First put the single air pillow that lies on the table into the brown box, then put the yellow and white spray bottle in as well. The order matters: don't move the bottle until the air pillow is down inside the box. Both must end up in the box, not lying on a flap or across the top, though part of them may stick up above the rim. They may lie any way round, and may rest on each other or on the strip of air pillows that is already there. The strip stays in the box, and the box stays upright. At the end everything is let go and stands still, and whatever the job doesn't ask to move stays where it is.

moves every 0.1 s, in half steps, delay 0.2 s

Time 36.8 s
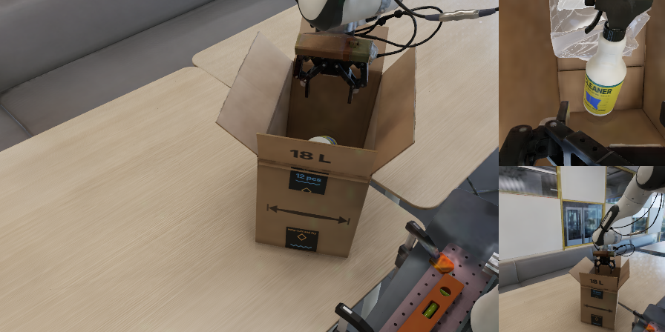C545 R541661459502600491404505529084e584526378

R495388489
R491400493497500506500
R490416497497500506500
R488426499497500506500
R488454501497500506500
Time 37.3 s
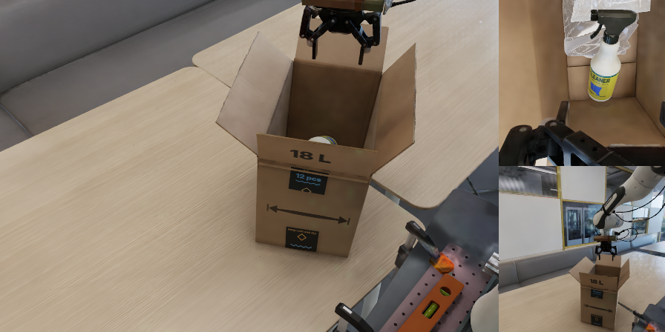C545 R542636457503600492405505529084e589519365

R486476501497500506500
R486494501497500506500
R486502501497500506500
R486502501497500506500
R486502503497500506500
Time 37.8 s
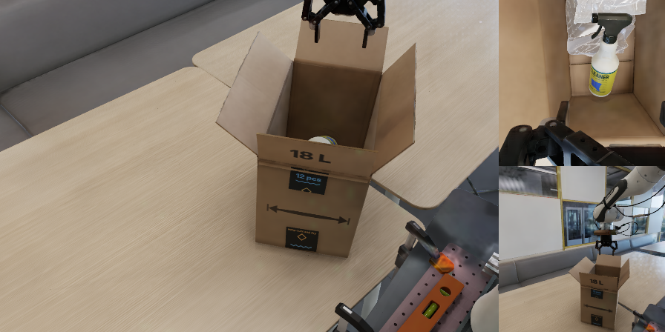C545 R542626457503600492405505529084e590517361

R488502503497498506500
R490502503
R493502505
R497502506
R499504506
